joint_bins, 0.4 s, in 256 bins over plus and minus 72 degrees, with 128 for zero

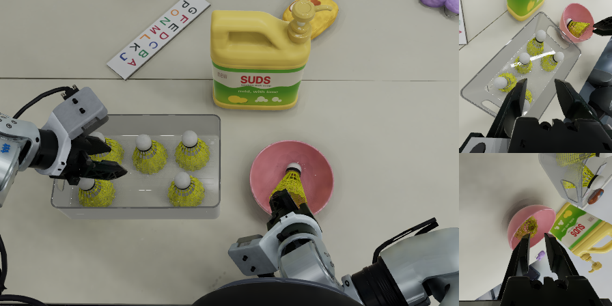R joints -77 -31 108 -33 -54 87 62, 278 -34 83, 67 11 -73, 57 55 61, 22. L joints -57 75 -43 17 -48 43 -61, 309 216 123, 22 -56 -79, -74 -63 24, 44. Camera 77 31 742, 38 3 -92, 8 -100 0

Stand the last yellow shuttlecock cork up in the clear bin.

141 130 111 149 133 104 117 69 128 128 128 128 128 128 128 141
